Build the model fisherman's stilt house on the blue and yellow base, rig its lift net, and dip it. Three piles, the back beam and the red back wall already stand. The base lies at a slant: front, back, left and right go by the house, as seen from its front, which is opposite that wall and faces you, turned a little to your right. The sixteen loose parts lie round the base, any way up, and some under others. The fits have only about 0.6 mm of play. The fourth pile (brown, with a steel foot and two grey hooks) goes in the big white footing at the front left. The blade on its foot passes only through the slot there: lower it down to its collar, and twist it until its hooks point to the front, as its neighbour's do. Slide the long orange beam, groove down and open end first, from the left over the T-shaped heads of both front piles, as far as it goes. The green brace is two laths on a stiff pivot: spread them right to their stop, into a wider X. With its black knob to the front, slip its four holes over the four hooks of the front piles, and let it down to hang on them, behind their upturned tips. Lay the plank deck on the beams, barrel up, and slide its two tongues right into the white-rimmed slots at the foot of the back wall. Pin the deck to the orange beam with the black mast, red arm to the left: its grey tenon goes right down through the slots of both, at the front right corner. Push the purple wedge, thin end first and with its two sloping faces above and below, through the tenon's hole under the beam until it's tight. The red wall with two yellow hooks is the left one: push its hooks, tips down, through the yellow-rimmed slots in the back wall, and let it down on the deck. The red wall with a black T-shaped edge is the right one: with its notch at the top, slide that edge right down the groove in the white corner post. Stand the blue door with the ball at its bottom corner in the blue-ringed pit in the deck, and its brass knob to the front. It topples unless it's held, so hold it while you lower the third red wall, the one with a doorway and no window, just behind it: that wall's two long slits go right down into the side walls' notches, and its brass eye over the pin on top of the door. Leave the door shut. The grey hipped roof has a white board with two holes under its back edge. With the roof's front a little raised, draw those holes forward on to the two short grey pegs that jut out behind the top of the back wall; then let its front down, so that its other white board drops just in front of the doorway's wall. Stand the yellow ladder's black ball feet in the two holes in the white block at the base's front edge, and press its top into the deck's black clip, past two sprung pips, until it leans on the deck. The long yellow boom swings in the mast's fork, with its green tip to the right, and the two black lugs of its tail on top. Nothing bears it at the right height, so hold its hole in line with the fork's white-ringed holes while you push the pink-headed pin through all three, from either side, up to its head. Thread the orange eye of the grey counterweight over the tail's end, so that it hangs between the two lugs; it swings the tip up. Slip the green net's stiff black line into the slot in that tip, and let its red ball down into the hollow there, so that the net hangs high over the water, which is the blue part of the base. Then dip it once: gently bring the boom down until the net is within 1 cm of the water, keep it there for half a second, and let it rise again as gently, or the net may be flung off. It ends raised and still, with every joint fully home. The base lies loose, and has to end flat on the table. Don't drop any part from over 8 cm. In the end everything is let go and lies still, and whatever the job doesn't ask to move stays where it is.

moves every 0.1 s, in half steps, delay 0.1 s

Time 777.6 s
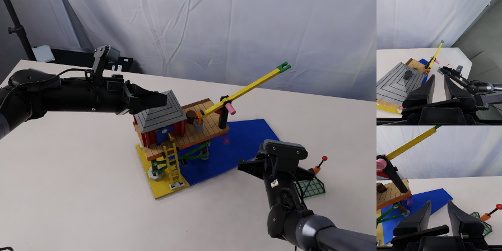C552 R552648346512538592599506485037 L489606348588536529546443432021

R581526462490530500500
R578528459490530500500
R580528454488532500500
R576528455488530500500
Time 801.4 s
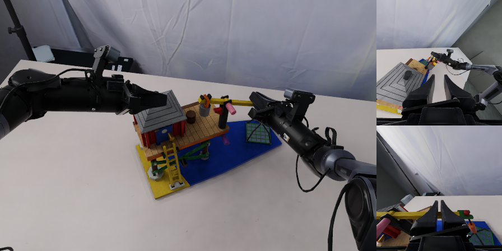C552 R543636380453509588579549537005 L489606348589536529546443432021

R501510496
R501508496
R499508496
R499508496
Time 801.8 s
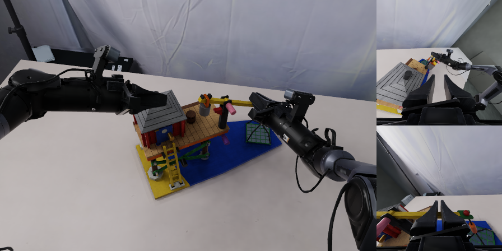C552 R543636379453509588578550537005 L489606348589536529546443432021

R500506498
R500504498
hold
hold
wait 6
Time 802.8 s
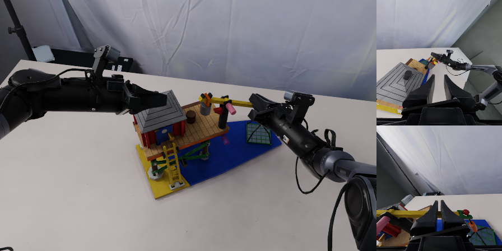C552 R543637379453509588579550537005 L489606348589536529546443432021

hold
R502498500500500498500
R504496499501500494500
R506492501502500489500
R509486503506500487500
R509478503509502482500
R511470504511502478500
R509462505514500473500
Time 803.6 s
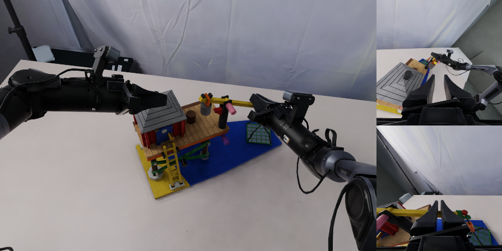C552 R543637379453511588581545538005 L489606348589536529546443432021

R505458503515500471500
R503448506519500468500
R505442505521500466500
R503438506522500464500
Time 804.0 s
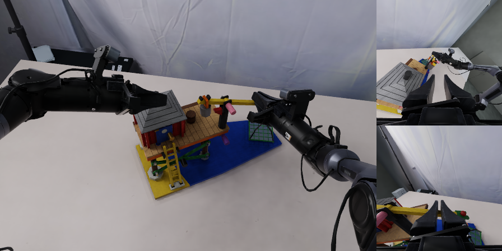C552 R544635379455513588586531539005 L489606348589536529546443432021

R501436504522500462500
R498436502522500462500
R496438503522500462500
R494438501522500464500
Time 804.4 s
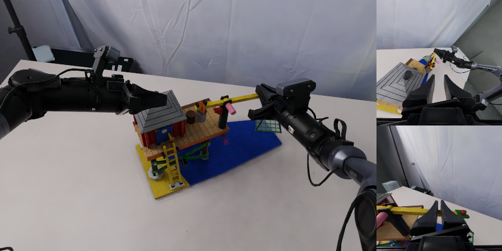C552 R545628379458514590591507541005 L489606348589536529546443432021

R494440501521500466500
R492440499521500468500
R492442499519502468500
R491448497517502471500
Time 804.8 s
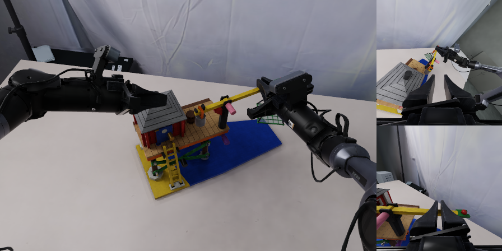C552 R544623379460514591590487542005 L489606348589536529546443432021

R492450499516502475500
R494452499515502481500
R496454501514502486500
R498458500512502490500
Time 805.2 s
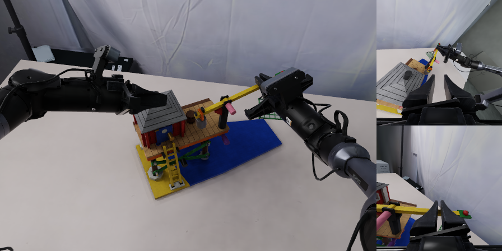C552 R542620378462515591587471541005 L489606348589536529546443432021

R498462502511502494500
R500466502508502499500
R500468502506502501500
R500468502506502501500
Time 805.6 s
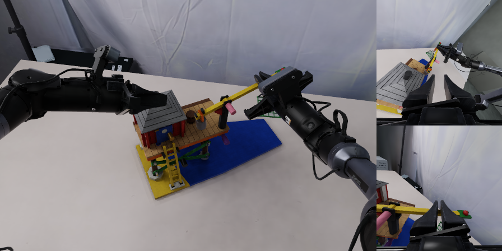C552 R542619378463514592585466540005 L489606348589536529546443432021

R500468502506500501500
R500472502506500501500
R502484502
R500494500
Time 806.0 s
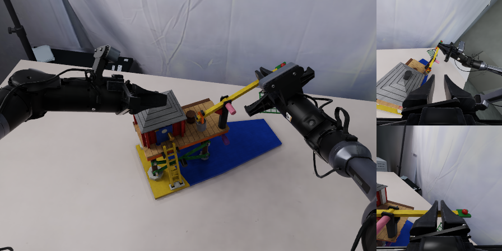C552 R542615378463512592585465539005 L489606348589536529546443432021

hold
hold
hold
hold
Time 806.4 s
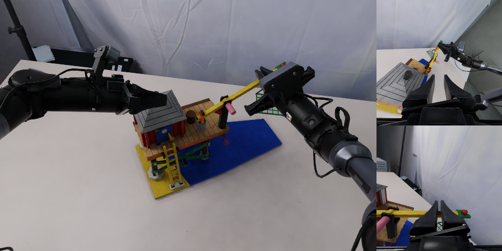C552 R542615378463512592585465539005 L489606348589536529546443432021

R500472500
R502446498
R521438490498508500500
R540446483498514498500
R565462475495524497500
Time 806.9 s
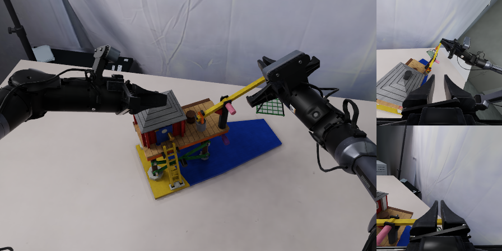C552 R542606378464510593586466538005 L489606348589536529546443432021

R580472470495530497500
R586480466495532497500
R587490461494532499500
R586494457494532499500
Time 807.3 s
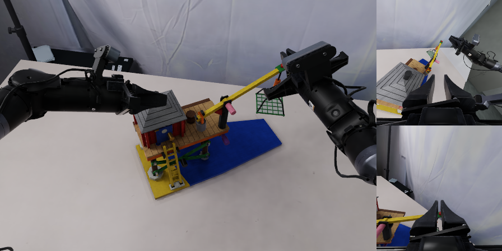C552 R553598373477510597590465525005 L489606348589536529546443432021

R587496453492534499500
R562504467494524499500
R559508464492524499500
R563512455492524499500
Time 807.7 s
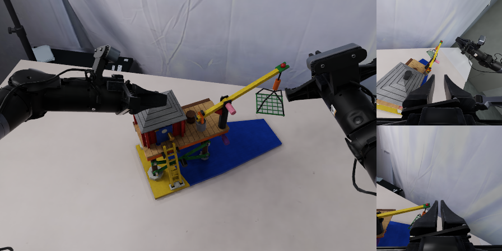C552 R564594367492511599593466512005 L489606348589536529546443432021

R576510445490530500500
R556510460492522499500
R554514457490522500500
R556520448490524502500
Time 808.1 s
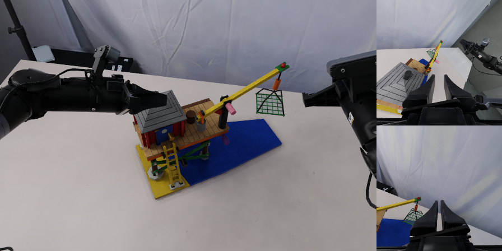C552 R573593359505513599594466500005 L489606348589536529546443432021

R566522436488528502500
R551520455490522502500
R546524450488520502500
R549530441487522504500
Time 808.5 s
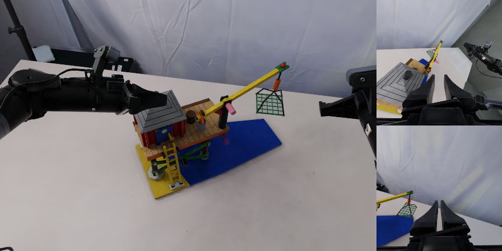C552 R581593351516516597594467490005 L489606348589536529546443432021

R557534428485526505500
R542530450487520504500
R538534447485518505500
R538540439483518505500
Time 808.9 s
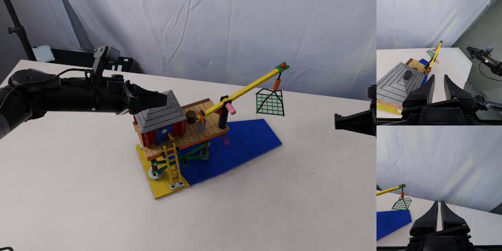C552 R588595341528521594593469480005 L489606348589536529546443432021

R544546424481522507500
R532538446485516507500
R525544445483514509500
R522550438482514511500
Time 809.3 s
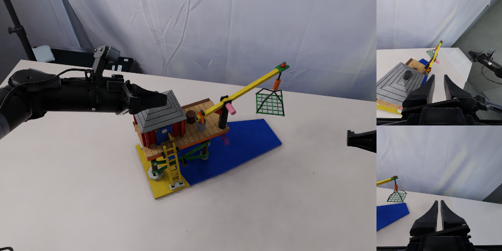C552 R593598331536528589591471472005 L489606348589536529546443432021

R524558423478518514500
R517548444483512509500
R509552446482512511500
R506558440480510513500
